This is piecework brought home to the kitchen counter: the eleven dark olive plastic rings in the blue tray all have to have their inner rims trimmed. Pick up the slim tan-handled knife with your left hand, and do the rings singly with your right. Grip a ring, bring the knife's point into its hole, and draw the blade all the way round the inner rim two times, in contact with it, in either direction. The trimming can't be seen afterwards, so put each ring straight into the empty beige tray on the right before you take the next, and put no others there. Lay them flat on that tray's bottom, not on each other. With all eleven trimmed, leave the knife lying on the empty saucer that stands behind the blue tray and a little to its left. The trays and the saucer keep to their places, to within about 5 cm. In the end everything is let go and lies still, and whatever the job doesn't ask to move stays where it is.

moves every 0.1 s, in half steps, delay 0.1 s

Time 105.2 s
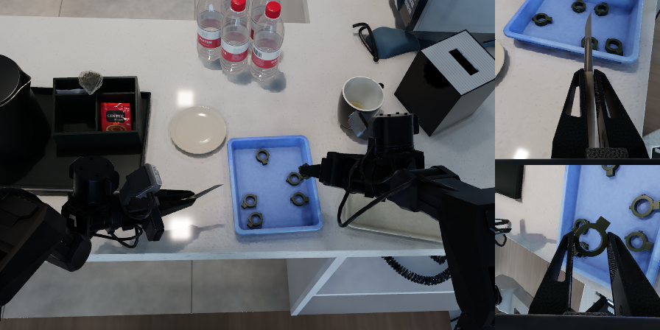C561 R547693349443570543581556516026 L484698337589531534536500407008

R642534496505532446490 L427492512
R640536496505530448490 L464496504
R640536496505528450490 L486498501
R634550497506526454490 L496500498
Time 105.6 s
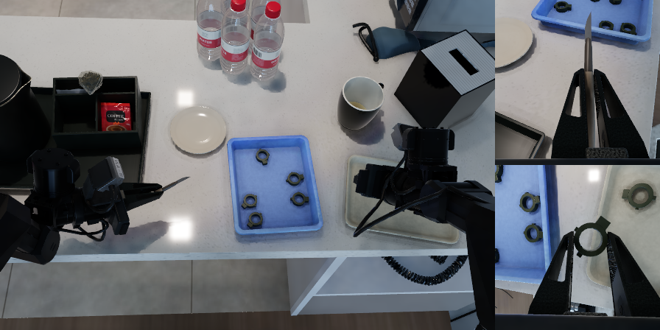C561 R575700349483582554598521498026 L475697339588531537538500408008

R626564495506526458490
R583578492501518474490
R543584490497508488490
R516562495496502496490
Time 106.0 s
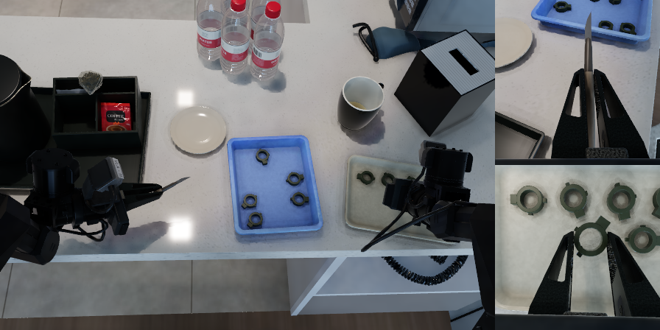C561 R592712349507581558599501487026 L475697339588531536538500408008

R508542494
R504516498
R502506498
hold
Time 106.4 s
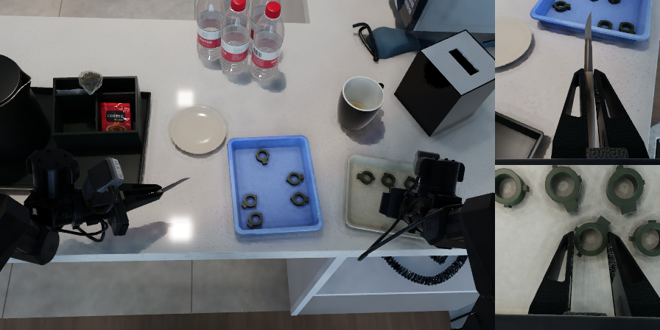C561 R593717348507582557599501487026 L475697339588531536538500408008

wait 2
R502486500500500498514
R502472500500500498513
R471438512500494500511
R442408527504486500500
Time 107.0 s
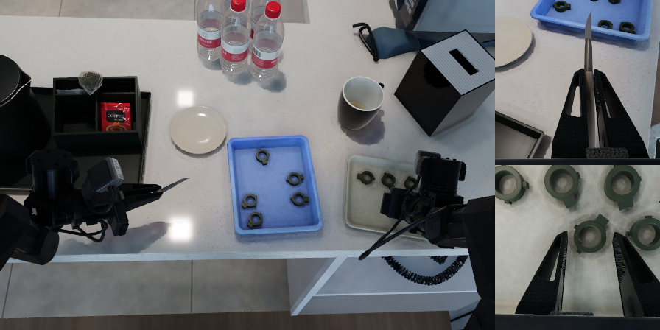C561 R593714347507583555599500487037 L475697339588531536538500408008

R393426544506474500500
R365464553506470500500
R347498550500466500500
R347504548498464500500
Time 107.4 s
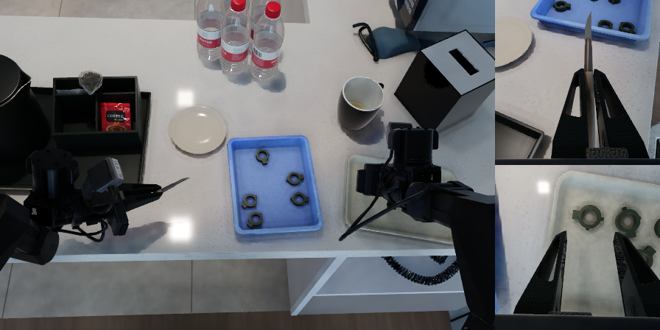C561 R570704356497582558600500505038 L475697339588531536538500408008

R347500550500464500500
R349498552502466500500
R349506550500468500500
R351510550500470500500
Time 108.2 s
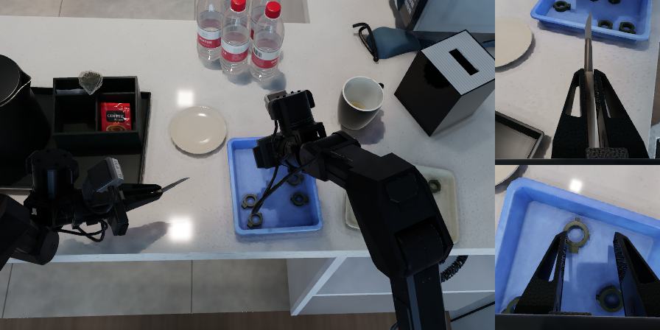C561 R525710371478582553593500537038 L475697339588531536538500408008

R494498500
R494494500
R494496500
R496496500
R496496500
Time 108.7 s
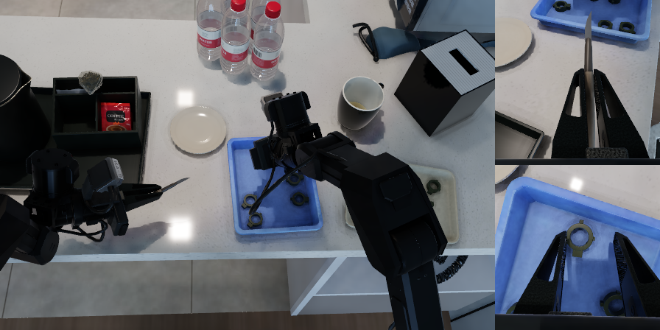C561 R525710371478582553593500538038 L475697339588531536538500408008

R498496500
hold
hold
R494516498
R488532495
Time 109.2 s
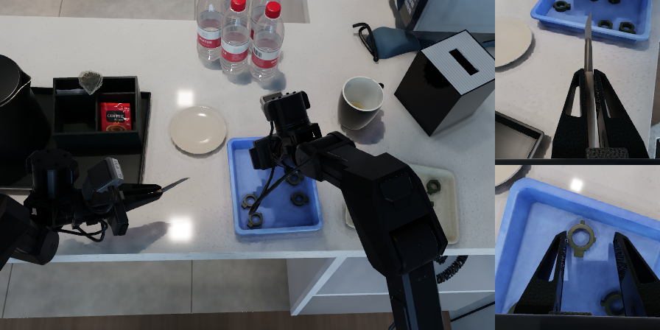C561 R524709372477581555593500538038 L475697339588531536538500408008

R490540493
R496542492
R502530496
R502524496
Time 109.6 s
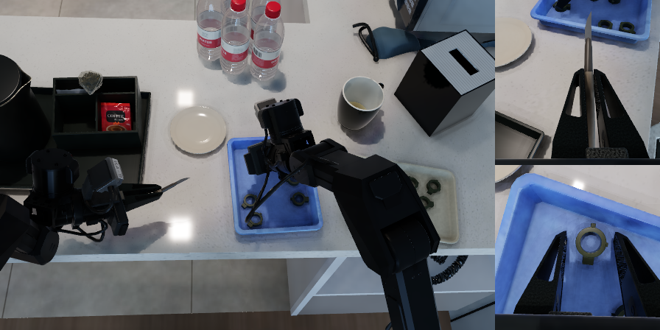C561 R523715371477581554592500539038 L475697339588531536538500408008

R502516498
R504512496
R504508498
R504506498
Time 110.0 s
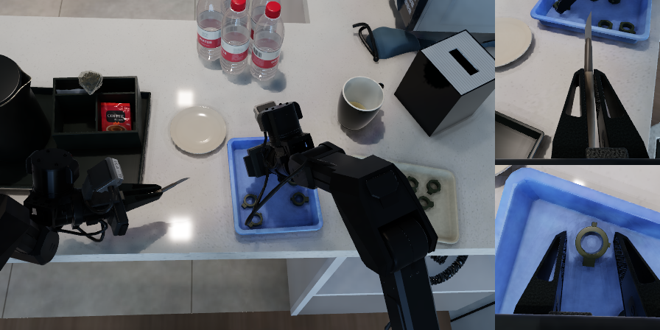C561 R523717371477581554592500539038 L475697339588531536538500408008

R502504498
R502506498
R502504498
R502504498
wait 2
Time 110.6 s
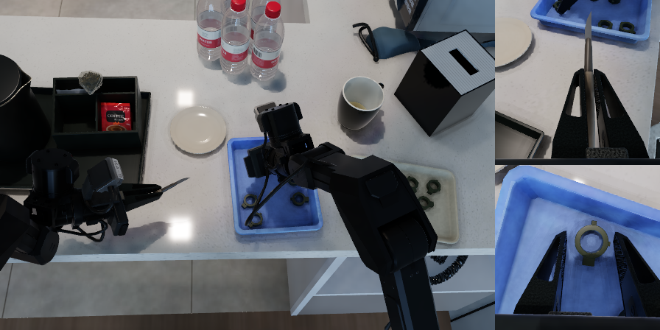C561 R523717371477581554592500539038 L475697339588531536538500408008

hold
R500502500500500500462
R500504500500500500462
R500502500500500500473
R500502500498500500473
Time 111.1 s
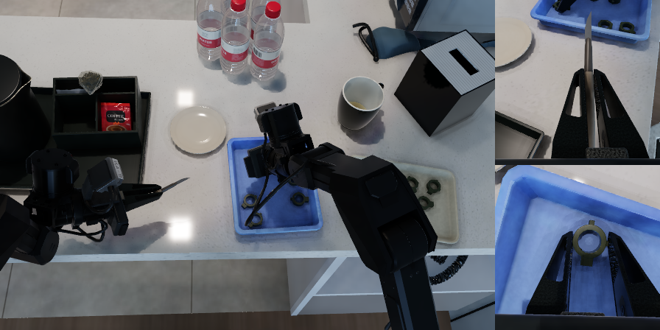C561 R523717371477581554592500539028 L475697339588531536538500408008

R500474498498500500473
R500446498
R495412484490500528490
R485388473483502557490
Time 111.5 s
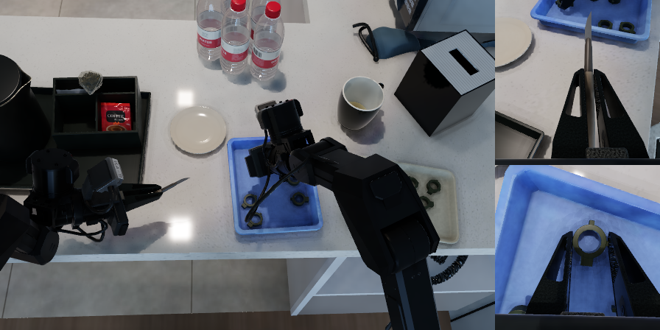C561 R521711368472583548592509539028 L475697339588531536538500408008

R496406456478504567490 L528500500
R499434444476504565490 L558500499
R496458426473500563490 L606500494
R492460421475500563490 L635500493
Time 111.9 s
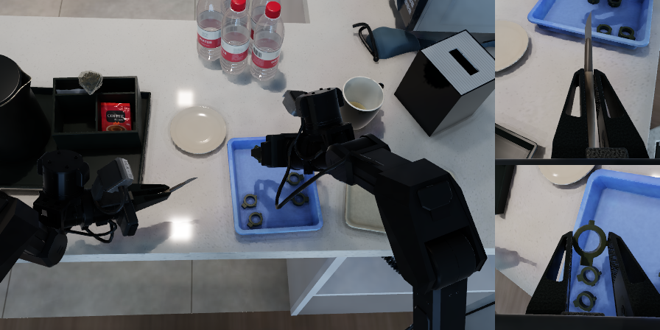C561 R518696357435567535576557532028 L484697339587532538540500408008

R496464432481502549490 L617500492
R499470442486500535490 L583502492
R500482468493500520490 L538504500
R505492490 L516502501
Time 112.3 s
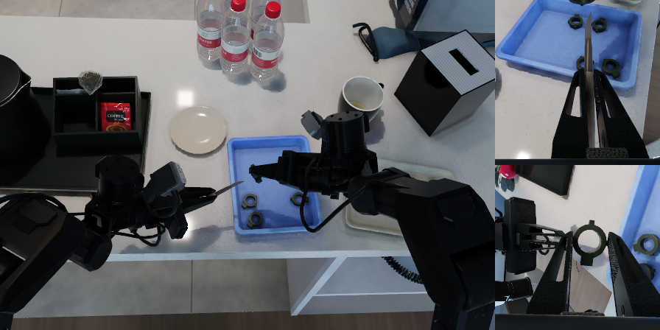C561 R517690345418550528557579523028 L500697338588531536538501407008

R502496500 L504502502
R502496502
R502494502
R502494502
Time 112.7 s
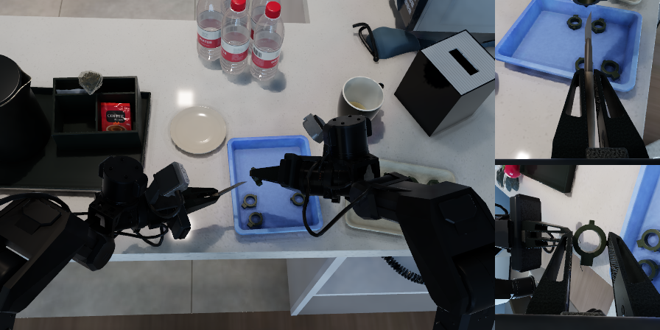C561 R517690345418550528557579523028 L500697338588531536538501407008

R502496502
hold
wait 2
L510496505
L520494507
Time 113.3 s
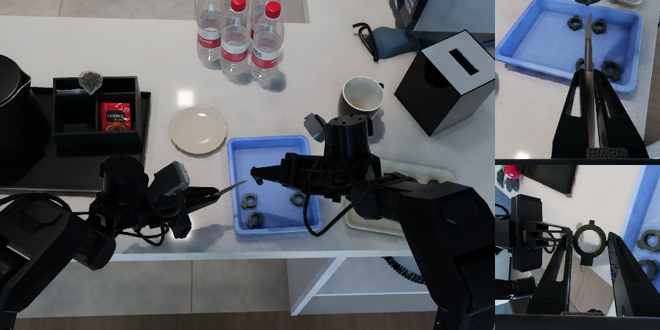C561 R517690345418550529557579523028 L501697338588531536538500408008

L528490510
L532488510
L522488499
L515490489
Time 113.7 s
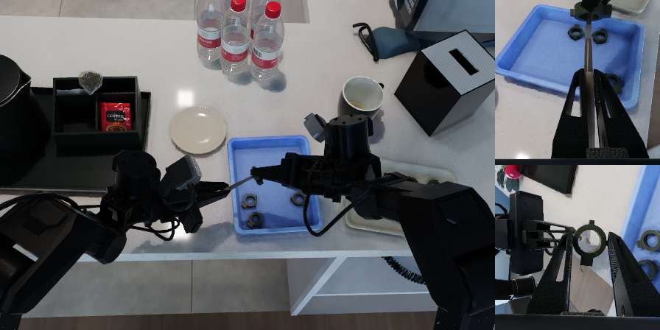C561 R517690345418550529557579523028 L506695340588531536538500408008

L511504489
L510514493
L506518504
L501520512
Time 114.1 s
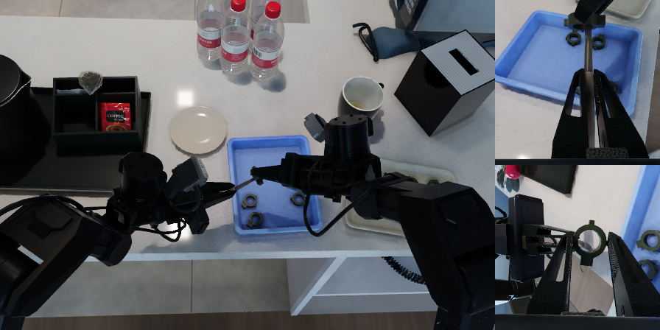C561 R517690345419550529557579523028 L508696340588530537539501408008

L495512520
L489506521
L483496517
L479488515
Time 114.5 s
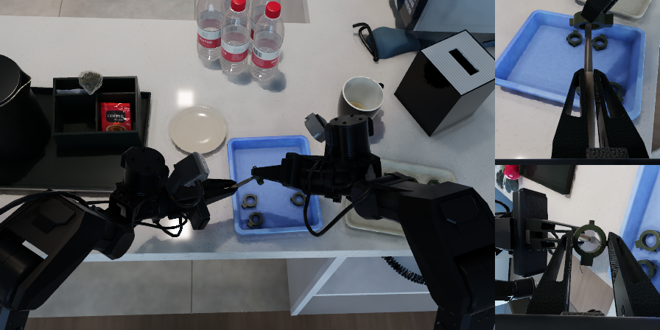C561 R517690346419550529557579523028 L508696342589530535537500407008

L480482507
L480476503
L486476491
L491476483
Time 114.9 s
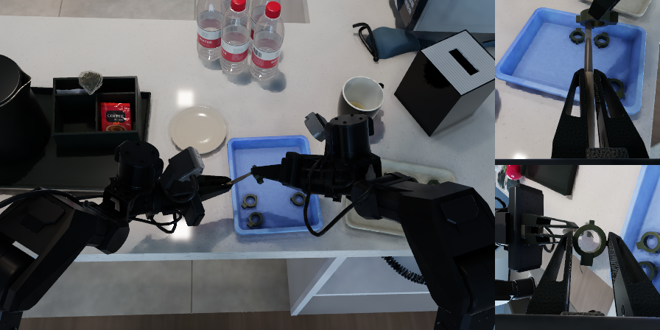C561 R517689346418549529556579524028 L506694342588532535537499407008

L499486478
L505490476
L511500479
L515506481
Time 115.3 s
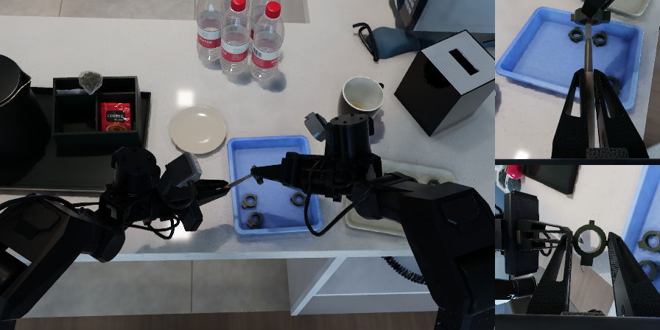C561 R517689345418550529556579524028 L505694339587532538540500408008

L517512489
L516520493
L512522503
L507522510
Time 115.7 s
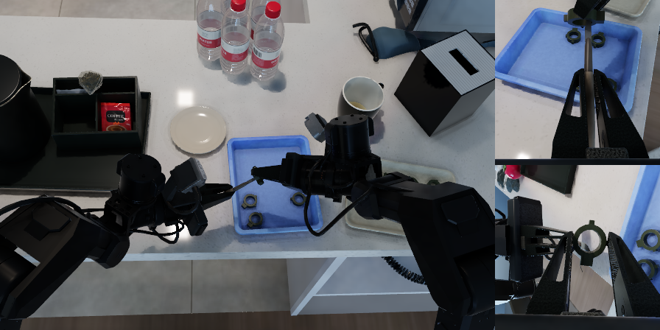C561 R517690345418550529557579523028 L507695339587531538539501408008

L501516518
R498496500 L495510522
L489502519
L483494519
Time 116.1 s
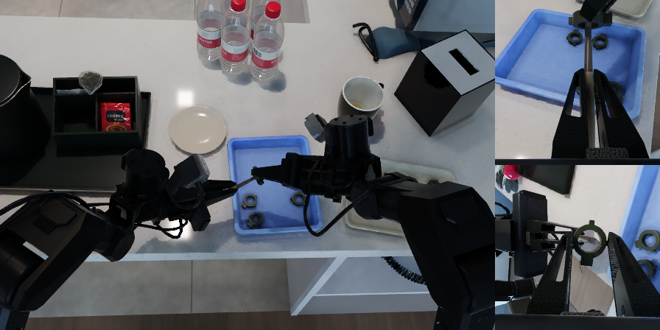C561 R517690346419550529557579523028 L508696342589530535537500407008

L481486513
L480480507
L482476499
L487474489
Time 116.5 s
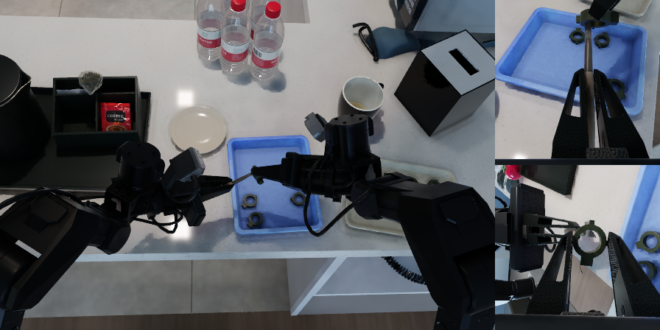C561 R517689346418550530557579524028 L506694342588531535537499407008

L493480482
R500504498 L499486478
L505494478
L511500477
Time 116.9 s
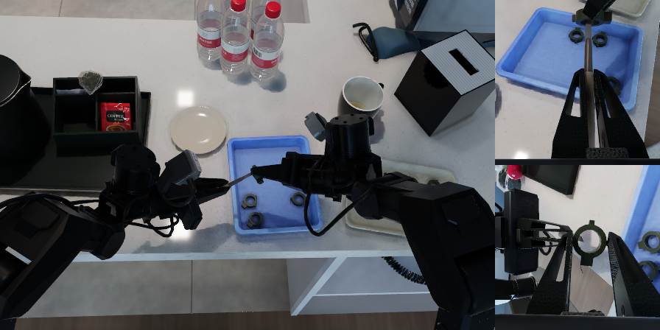C561 R517689345418549529556579524028 L505693340587532537539500408008

L515510483
L517516487
L516520497
L512524505
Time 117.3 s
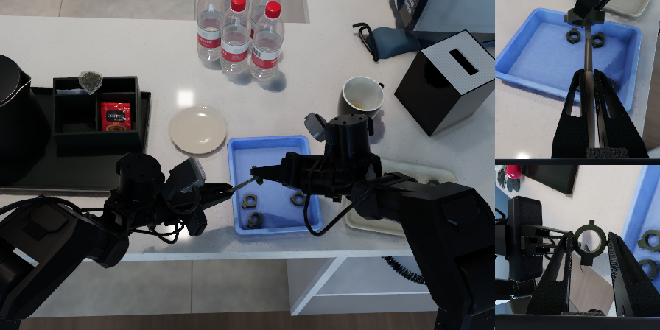C561 R517689345418550529557579523028 L507695339587531538540501408008

L505520512
L501516518
L491508522
L487502521
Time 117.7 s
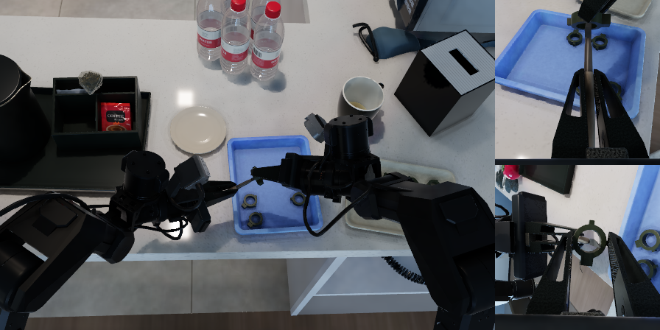C561 R517690346419550529557579523028 L509696341588530536537500407008

L481494517
L481486513
L488490495
L497494482
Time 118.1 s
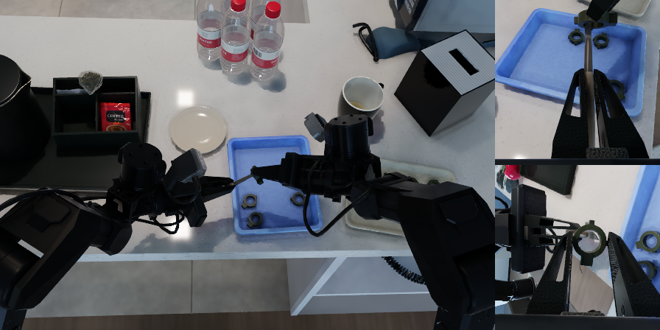C561 R517689346418550529557579524028 L507695342588531535537499407008

L499498482
L501496488
L500496496
L498496498
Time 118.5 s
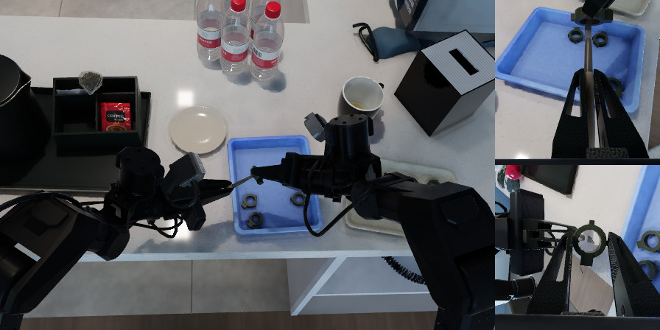C561 R517689346418550529557579524028 L506695341588531536538500407008

hold
hold
hold
hold
hold
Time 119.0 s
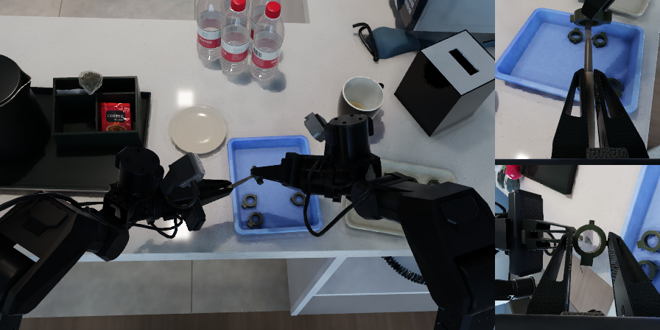C561 R517689346418550529557579524028 L506695340588531536538500407008

hold
R526492509500500496490 L482508495
R551486517500502492490 L467516488
R599498525505516474490 L429522484
R631516521508526458490 L398520488
R644528512509532448490 L378510501
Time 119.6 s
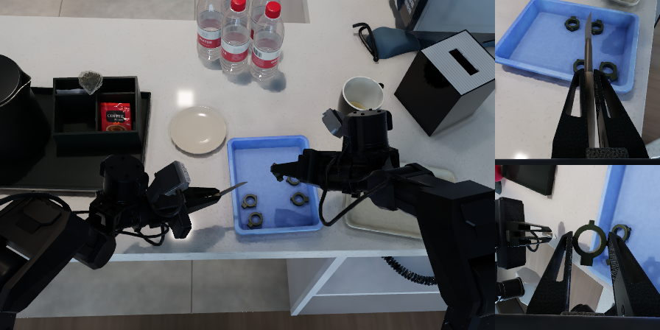C561 R533691349431563537571567520028 L496698337589531534536500407008

R642534506507534442490 L377498511
R638538501505534440490 L403494515
R636538501507534440490 L427494512
R634550499507532442490 L464498504
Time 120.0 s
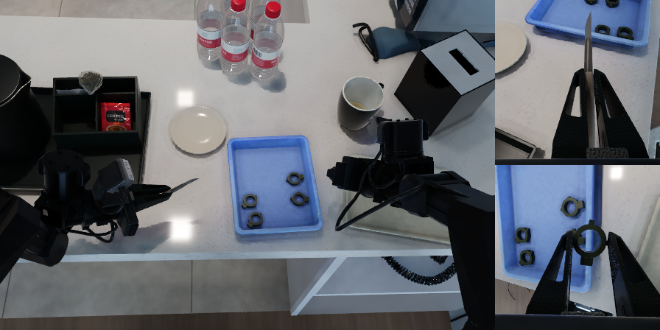C561 R562699351474581553596529501028 L477697339588531536538500407008

R630560499505530446490 L486500501
R594578497502522464490
R558594497499512478490
R524576493497504490490
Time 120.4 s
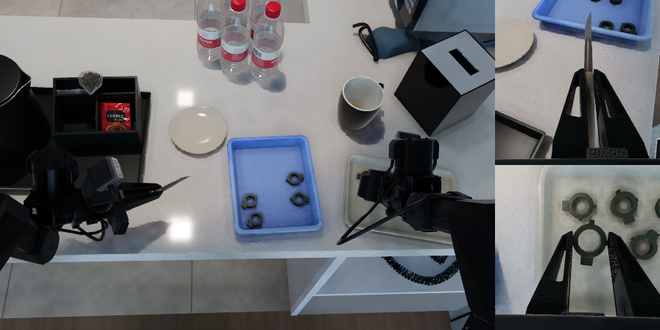C561 R581711352506581558599502487028 L475697339588531537538500408008

R508550492
R504518498
R504506500
R504502500
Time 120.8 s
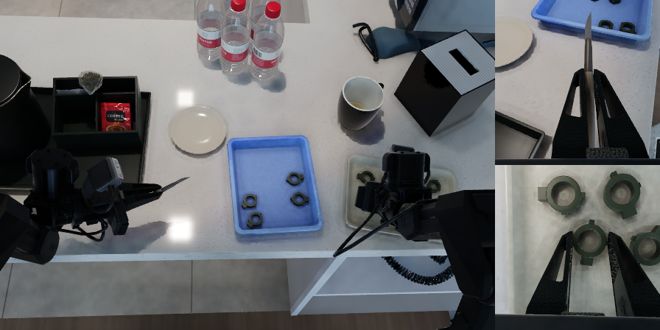C561 R582717351507582557599501486028 L475697339588531536538500408008

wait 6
R500492498500500500514
R500484498500500500511
R492458498500484500509
R484432503502468500500
